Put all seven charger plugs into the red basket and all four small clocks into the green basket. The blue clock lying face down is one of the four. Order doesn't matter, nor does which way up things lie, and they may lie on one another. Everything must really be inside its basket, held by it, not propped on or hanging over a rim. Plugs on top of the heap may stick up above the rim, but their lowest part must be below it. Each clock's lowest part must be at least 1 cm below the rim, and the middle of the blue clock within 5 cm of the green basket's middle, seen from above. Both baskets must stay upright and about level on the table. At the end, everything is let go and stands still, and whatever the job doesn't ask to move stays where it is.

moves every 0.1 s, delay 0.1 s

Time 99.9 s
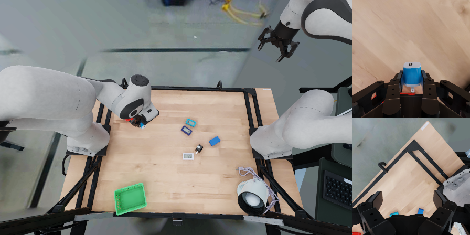C566 R604636387500600500569500428085e671574287 L454710338484598487431479431028e408562289

L470491540499508503490
L470491540499508503490
L471491538498507503490
L473491536498507502490
L475493533498506502490e512500508
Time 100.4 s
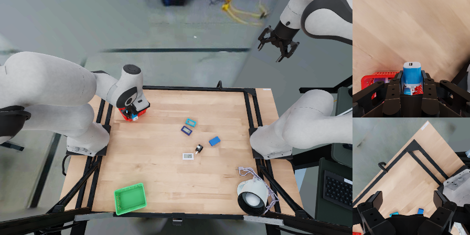C566 R604636387500600500569500428085e671574287 L442709350481597486425476438028e411562293

L478496530498506502490e512500511
L486496522499504502490
L489499519499504502490
L492502516500504502490
L495502515500503501490
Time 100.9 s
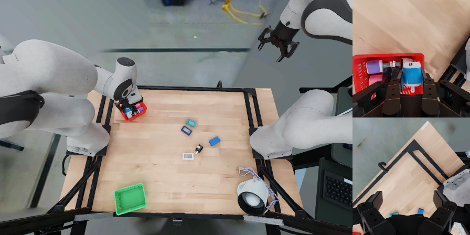C566 R604636387500600500569500428085e671574287 L434710357478596483423473443028e415561297

L497504514
L498505512
L499506511
L500504509
L501504508e505500511
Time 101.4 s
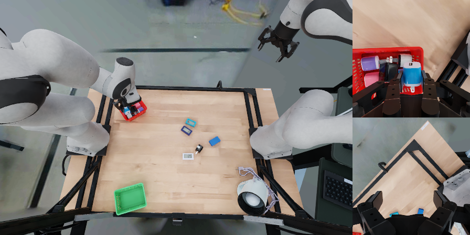C566 R604636387500600500569500428085e671574287 L432713358478596482422472444028e416560303

L502505508e506500510
L502504508
L502503508
L502502508
L502501508
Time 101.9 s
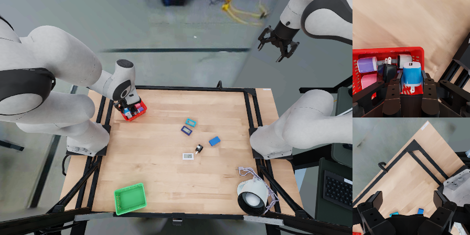C566 R604636387500600500569500428085e671574287 L431715358478596482422472445028e418560307

L502500508
L502499508
L502498509
L502497509503500501514
L502497510503500501510
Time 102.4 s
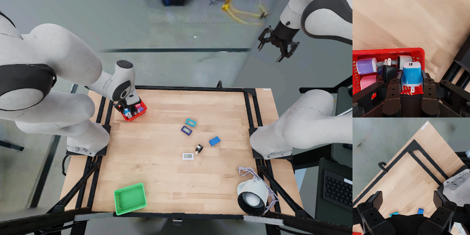C566 R604636387500600500569500428085e671574287 L431716358478596482421472445028e418560309

L502497508502500501510
L502497506
L503497505
L502498503
L501499501
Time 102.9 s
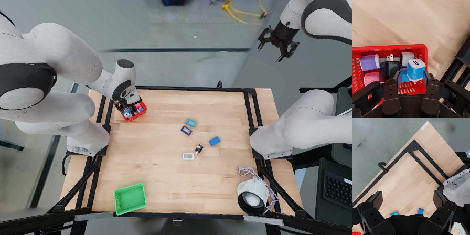C566 R604636387500600500569500428085e671574287 L432715360478596484421473445039e418560309

hold
hold
hold
hold
hold
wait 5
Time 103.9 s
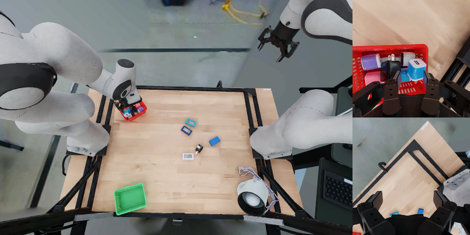C566 R604636387500600500569500428085e671574287 L432715360478596484421473444039e418560308

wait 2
L507486501500502500500
L515472501500503499500
L529470496501508497510
L540472491502512495510
L545482484502515494514
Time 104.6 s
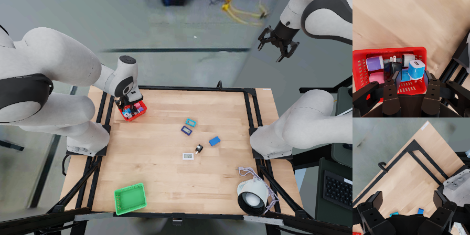C566 R604636387500600500569500428085e671574287 L437709359477596484420472448048e417561301

L546490479500515493507
L545496476499515493505e495503484
L546500474498515493500e498502493
L546502473498515493500
L548502472497515492500
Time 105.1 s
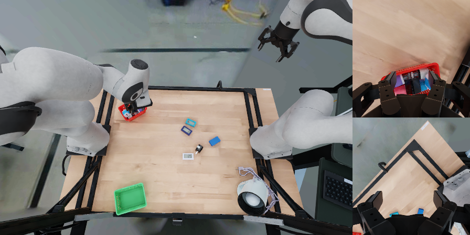C566 R604636387500600500569500428085e671574287 L452707353479597489410476463056e415562293

L549503471497515492500
L550503471497515491500
L551504471497515491500
L551504472497515491500
L550505473497516492500
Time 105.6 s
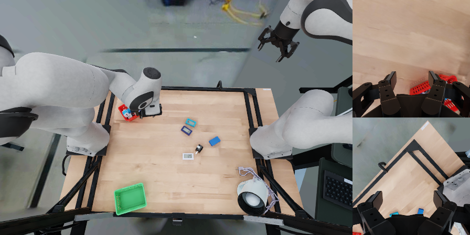C566 R604636387500600500569500428085e671574287 L468707343482598492404481479056e416562294

L550504475497515492500e512497526
L550503475497514492500e514498524
L551502475497514492500
L550501476498515493500
L550501476498515493500
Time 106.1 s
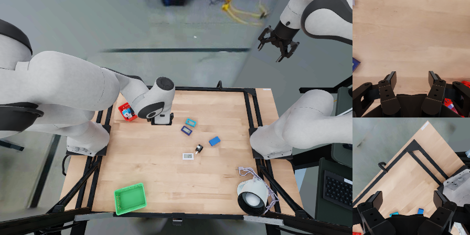C566 R604636387500600500569500428085e671574287 L484708334486599494401486497056e421563298

L550500477498516493500
L549501479499516493500
L548502480500516493500
L548503479501515494500
L548504479501515494500
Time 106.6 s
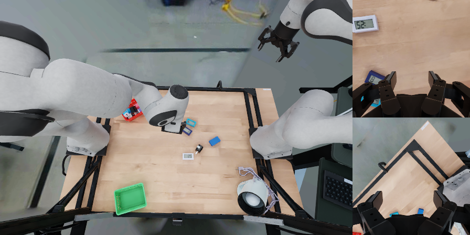C566 R604636387500600500569500428085e671574287 L500708325491599494402492515056e427566296

L548505479501515495500e523518480
L548505479501516496500
L548505479501516496500
L548505478501516496500
L548505477500515496500
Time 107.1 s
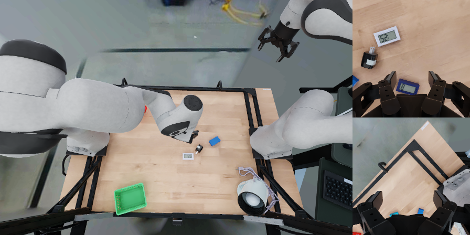C566 R604636387500600500569500428085e671574287 L516708317495600498406496533056e433571290

L547508477500515496500
L544509479500514497500
L537509483500512497500
L531511485500510497500
L526512487499509498500
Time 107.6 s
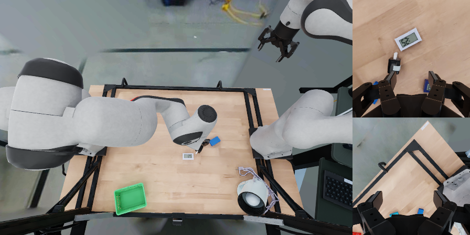C566 R604636387500600500569500428085e671574287 L529710310497600501412497546056e439577286

L522512488499508498500
L520511490499507498500
L517509491499505498500e511511498
L515509492498505498500e510509499
L513510493498505497500
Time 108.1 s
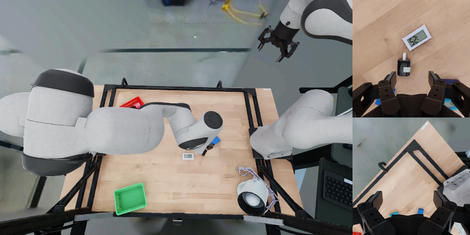C566 R604636387500600500569500428085e671574287 L534713308498600501415497552056e443581284

L512510495499505497500
L512510495499505497500
L511509494499504497500
L511506495499503496500
L510504495499502496500
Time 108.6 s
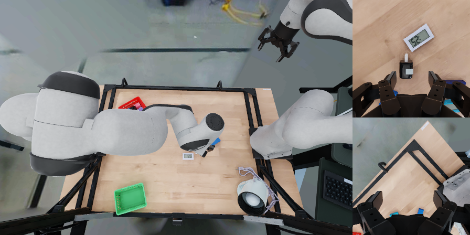C566 R604636387500600500569500428085e671574287 L535716307497600502416496555056e445583284

L510503496499502496500
L509502496498502496500
L509502496498502496500
L507502497499501497500
L505502498
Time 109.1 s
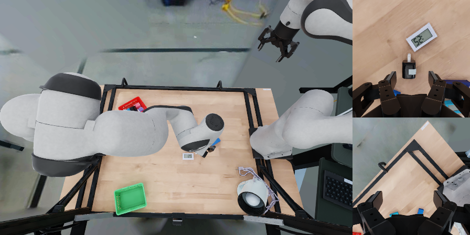C566 R604636387500600500569500428085e671574287 L536716307499600500417499556056e446583284

L503501499
hold
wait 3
L499508500500501500500
L499516499
L499516500
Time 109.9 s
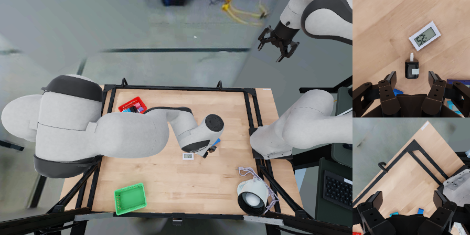C566 R604636387500600500569500428085e671574287 L537718306500600500417500556056e446585283

L500519501500501500500
L501518501
L502514500
L502513500500501500500
L502511500
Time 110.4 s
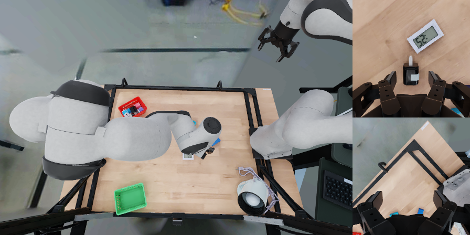C566 R604636387500600500569500428085e671574287 L537724306500600500418500557056e449588282

L502510500
L502507500
L502507500
L502508500
L501506500
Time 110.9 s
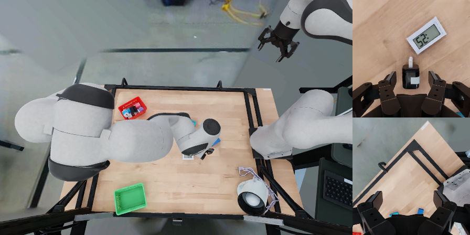C566 R604636387500600500569500428085e671574287 L537727306500600500418500557056e451590282

L501506500
L501504500
L501503499
L502501499
L502501499
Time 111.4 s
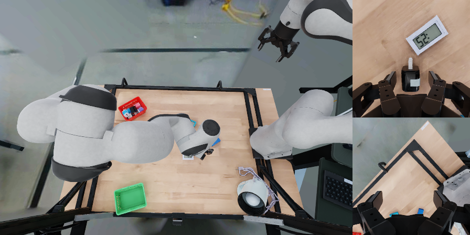C566 R604636387500600500569500428085e671574287 L537729306500600500418500558056e451591282

L501500500
L501500500500501500460
L501500500500501500460
L501500500500500500460
L500500500500500500460
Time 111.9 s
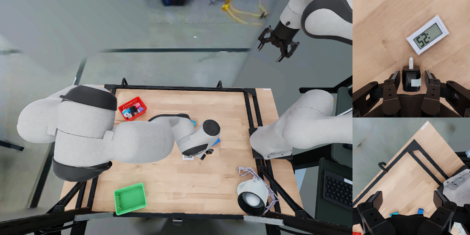C566 R604636387500600500569500428085e671574287 L537729306500600500419500558034e451591282

L500500500500500500466
L499501500500500500470
L499500500500500500470
L499500500500500500470
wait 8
L499483500
L499465500
L492444505500494500490
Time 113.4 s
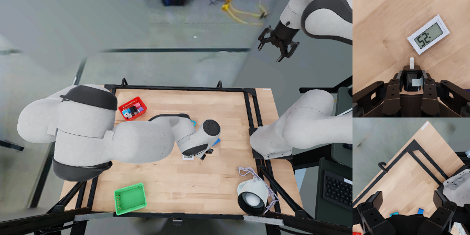C566 R604636387500600500569500428085e671574287 L538728306501600500419501558030e450589282

L483427508500489501490
L468433513499484502490
L456447515498483503490
L446467519497482504490e461457527
L442482521498483505490e465463527
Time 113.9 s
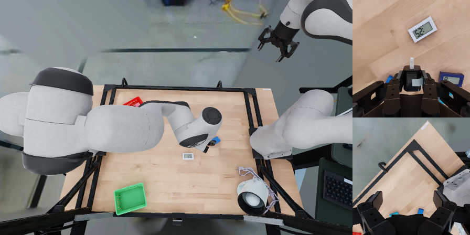C566 R604636387500600500569500428085e671574287 L534708313503600501411502546030e441578286

L442489522498483504490
L445491523499483502490
L447492522499483501490
L448493520499483501490
L449494519498483501490
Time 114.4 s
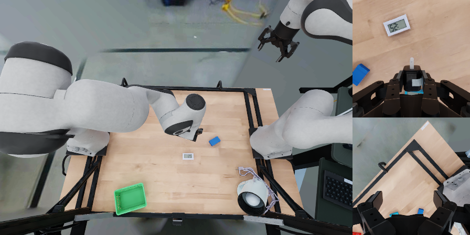C566 R604636387500600500569500428085e671574287 L517707324500600501404500527030e433570293

L450494519498483501490
L450494519498483501490
L451495518497483501490
L451496517497483501490
L452497516496483500490e463479555
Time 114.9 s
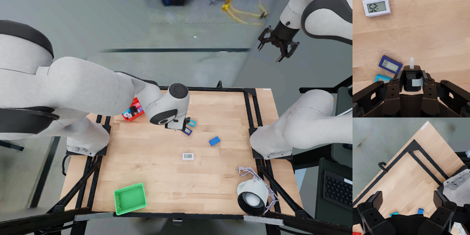C566 R604636387500600500569500428085e671574287 L500706337499600503400499506030e424563302

L452498515496483500490e462480558
L452500512495483500490
L452503509494483500490
L450506511495482501490
L450506515497482502490
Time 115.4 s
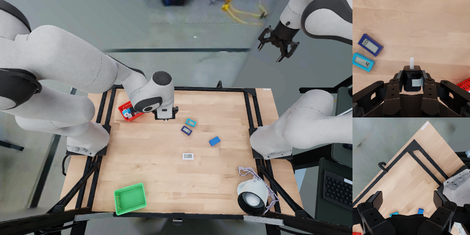C566 R604636387500600500569500428085e671574287 L487705345499600499401499488030e416559309

L453503520499484502490
L455500524501485502490
L455499524501485502490
L454499523501486502490
L454499522500486502490
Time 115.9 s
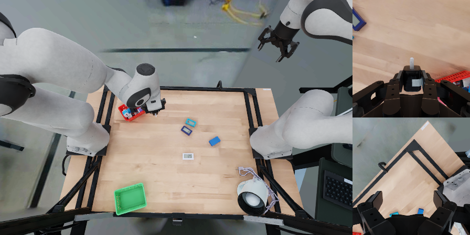C566 R604636387500600500569500428085e671574287 L472705355499600499405499468030e413559305

L454500521499486502490
L455500520498485502490
L458501518498486502490e499502489
L459502517498486502490e502502492
L463506515497487502490
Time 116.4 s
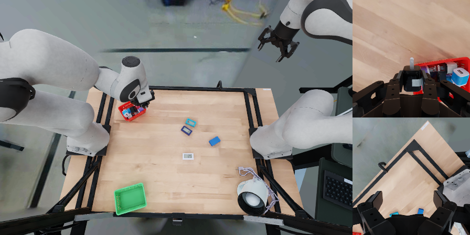C566 R604636387500600500569500428085e671574287 L457706366499600500412499452030e412559302

L466509513497488502490
L476508507497492501490
L483514503497495501490
L489518500497497500490
L493519497497499500490
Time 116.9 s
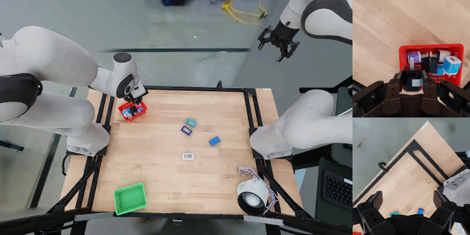C566 R604636387500600500569500428085e671574287 L448707371497600501418498443030e413559305

L496520494496499500490
L499520493496499500490
L500519492496499500490
L501515492497498500490e500499531
L502515491497498500490e499500530
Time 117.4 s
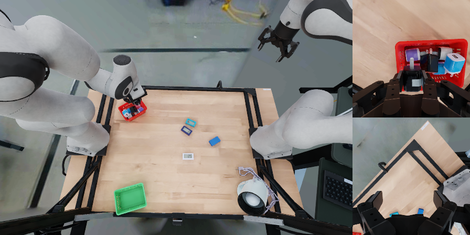C566 R604636387500600500569500428085e671574287 L447712372497600500417498444030e414559314

L502514491497498500490
L501513492497498500490
L501511492497498499490
L501510492497497499490
L501509491497497499490
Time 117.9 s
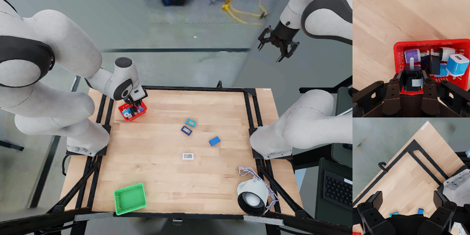C566 R604636387500600500569500428085e671574287 L447715372497600501417497444030e414559321

L501508491497497499490
L502506491497498499490
L502505490497498499490
L501504490497498499514
L501504491497498500506
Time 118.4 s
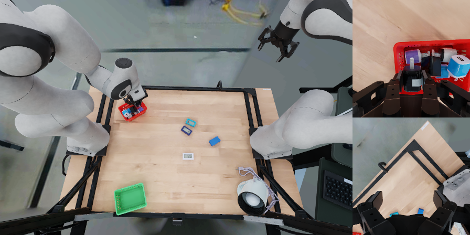C566 R604636387500600500569500428085e671574287 L447717371497600499418497444033e413559326

L500503492498498500506
L500502495
L500501497
hold
hold
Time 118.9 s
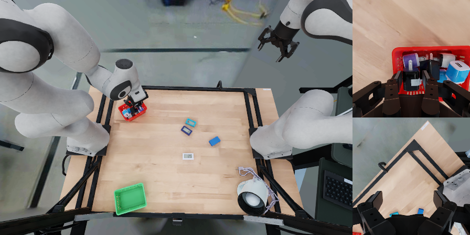C566 R604636387500600500569500428085e671574287 L448717370497600498418497442036e412559327

hold
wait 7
L503484499
L507468499500499500500
L520464495500497500500e514505407
L536460495503497500500e513507407
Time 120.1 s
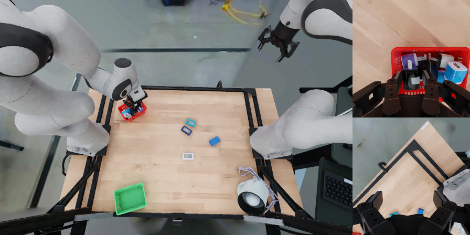C566 R604636387500600500569500428085e671574287 L446715368497600494421494439036e413559321

L550466495505497500506
L552477493504497500506
L550488490501494500500
L549495487499492500500
L549499487498491500500
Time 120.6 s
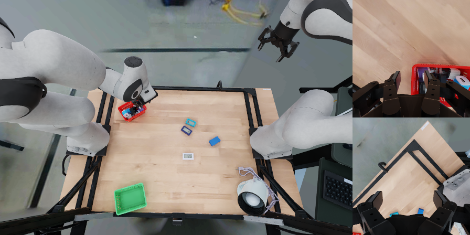C566 R604636387500600500569500428085e671574287 L463707365498600501424499435042e417560304

L550500488498492500500
L551500488497492499500e519504513
L552500488497492499500e521506508
L552500488497492499500
L551500486497491499500
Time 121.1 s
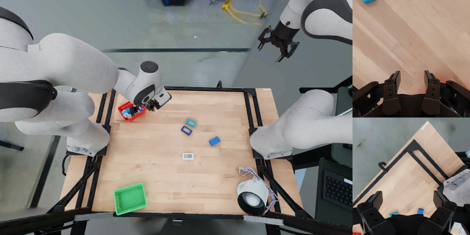C566 R604636387500600500569500428085e671574287 L480708360499600501430500429042e423562305

L551500486498491500500
L549501487498491501500
L549503488499492502500
L548505488500492502500
L548506489500491503500
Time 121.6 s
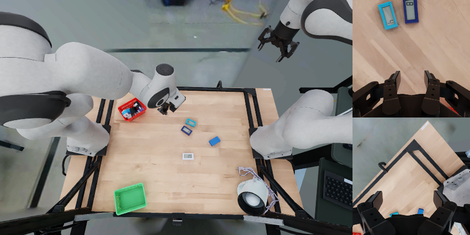C566 R604636387500600500569500428085e671574287 L497707354501600500437501423042e430566302

L548507488500491503500
L548508488500491503500e534526481
L549509488500492502500e533527484
L547511488499492502500
L544513489498492502500
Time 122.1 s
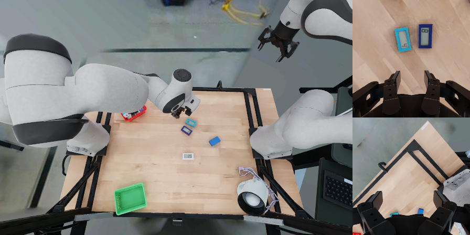C566 R604636387500600500569500428085e671574287 L513707350502600502444502417042e438572296

L536513491498493502500
L530516493498494502500
L524518493498495502500
L520518493498496502500
L518518493498496502500
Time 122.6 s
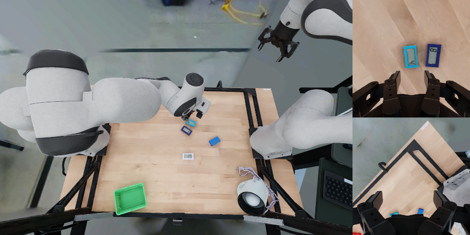C566 R604636387500600500569500428085e671574287 L523710347502600502449503414042e444578292

L515516494497497502500
L512516494497497502500
L510516495497497502500
L509517495497497502500
L509518494497497502500
